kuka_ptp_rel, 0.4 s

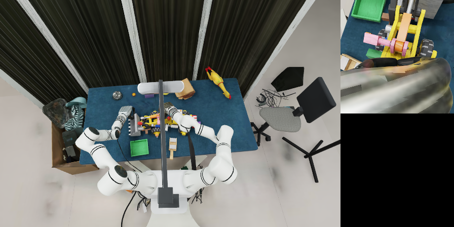R joints 56 -110 66 -89 13 54 244, 449 29 136, -23 45 -86, 95 31 -9, 0, tips -3 96 109, -19 100 141, -18 82 83, -33 77 73, -53 77 67. L joints -56 -83 -1 -73 39 37 3, 502 227 53, 1 -50 -86, 100 3 -1, 4, tips -6 99 127, 14 105 154, 19 77 104, 39 77 99, 54 76 80. Camera -154 7 1356, 45 -3 -89, -6 -100 0

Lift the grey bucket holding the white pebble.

L: PTP_REL {A1 -5.98, A2 4.26, A3 3.49, A4 -7.03, A5 -11.31, A6 2.83, A7 8.83}
L: GRIP(0.0)
